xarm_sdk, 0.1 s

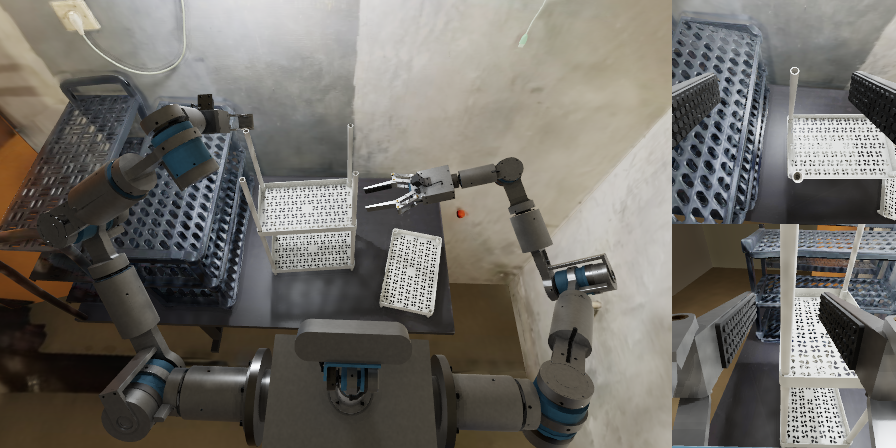R 502 -48 444, -8 96 -28, 100 8 1, 49. L 536 288 676, 70 7 -71, 10 -100 0, 91. Camera -105 6 1318, 52 3 -86, 3 -100 -2
right.set_servo_cartesian([502.2, -48.1, 444.3, 178.5, -73.8, 96.2])
right.set_gripper_position(449)
left.set_servo_cartesian([536.3, 288.1, 676.2, -179.8, -44.4, 5.4])
left.set_gripper_position(832)

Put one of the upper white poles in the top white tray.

right.set_servo_cartesian([501.8, -39.8, 443.6, 178.5, -74.0, 95.9])
right.set_gripper_position(448)
left.set_servo_cartesian([536.4, 288.1, 676.3, -179.8, -44.4, 5.4])
left.set_gripper_position(850)
